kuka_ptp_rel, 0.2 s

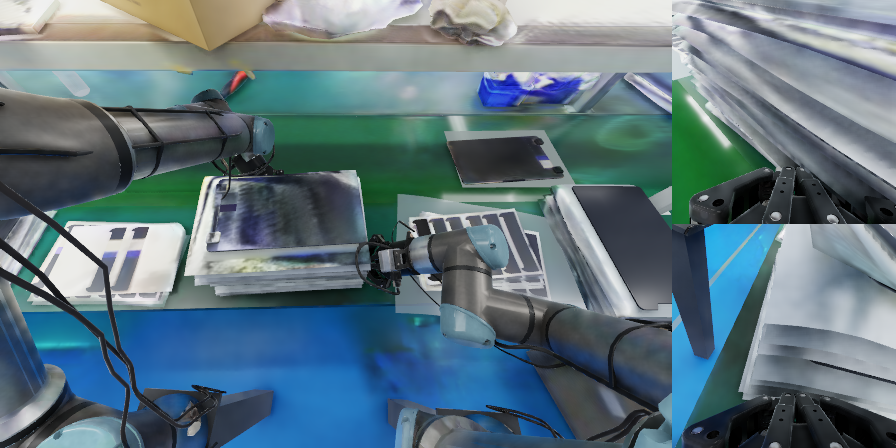R joints 80 -83 148 -158 -48 63, 372 -56 34, 15 65 -75, 92 18 34, 0. L joints 79 -53 90 -97 -128 -46, 536 171 34, -50 -53 -68, -72 69 -1, 0. Camera 130 -8 654, 49 2 -87, 6 -100 1

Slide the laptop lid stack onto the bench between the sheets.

R: PTP_REL {A1 0.37, A2 -0.47, A3 0.28, A4 -0.18, A5 -0.31, A6 0.85}
L: PTP_REL {A1 0.06, A2 -0.16, A3 0.24, A4 -0.03, A5 0.03, A6 0.07}
